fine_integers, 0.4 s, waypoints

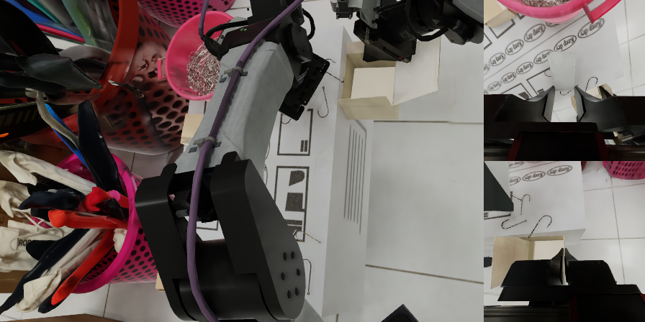R 366 -105 -28, 59 62 -51, 67 -73 -12, 2. L 363 17 41, 43 18 -88, 32 -95 -4, 42. Camera 0 5 697, 46 20 -86, -55 -70 -46
36567,-10532,-2764,-22630,-7975,-12096,176,36284,1713,4127,-29076,-4580,-7131,4206

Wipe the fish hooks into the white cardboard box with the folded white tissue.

36643,-10445,-2577,-22528,-8040,-12177,26,37414,5613,6154,-24869,-12249,-7340,0
